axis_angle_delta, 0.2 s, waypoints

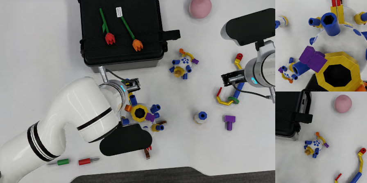R 391 -203 233, 26 4 -97, 25 -97 2, 25. L 390 51 201, 39 -11 -91, -16 97 -19, 43. Camera 160 27 977, 27 -1 -96, -5 -100 0

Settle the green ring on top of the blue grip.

right position: 0.0 0.0 0.0; rotation: -0.91 0.33 0.24 0.1; gripper: 2.5
left position: 0.3 -0.4 -2.0; rotation: 0.56 0.14 -0.82 1.0; gripper: 4.3
